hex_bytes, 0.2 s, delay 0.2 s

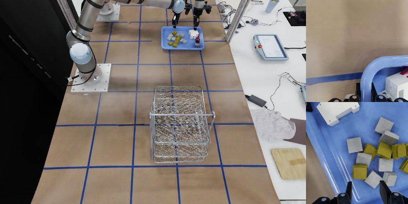R 170 883 1186, 0 100 1, -38 1 -92, 45. L 344 967 1249, -1 96 -26, -2 -26 -96, 16. Camera 988, -1 87 49, 100 1 0

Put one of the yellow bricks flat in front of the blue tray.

7FE7ED80E8007FB82F7C1800800800800800800FEB
